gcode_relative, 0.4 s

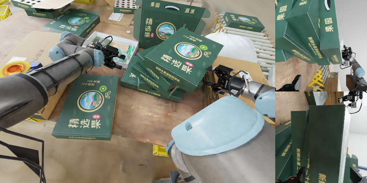R 458 -458 309, 81 45 -36, 26 28 93, 88. L 597 -43 293, -37 -89 -26, -22 -19 96, 87. Camera 77 3 767, 56 -16 -81, -16 -98 8

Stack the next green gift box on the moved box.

T1 G91 G1 X15.3 Y-18.3 Z0.8 A0.4 B0.0 C-1.2 S87.3
T2 G91 G1 X13.3 Y-19.8 Z4.3 A0.0 B0.0 C-1.0 S87.6
